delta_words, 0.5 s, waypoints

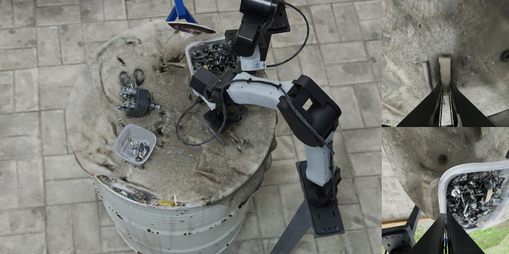R 131 1459 821, -18 98 -7, -96 -19 -18, 2. L 93 1514 635, 1 100 -1, 77 -1 64, 15. Camera 1533, 0 92 38, 100 0 0

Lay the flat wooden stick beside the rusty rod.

R right 1 down 40 away 17 tipaway 4 cw 1 tipleft 2 close 2 L close 15
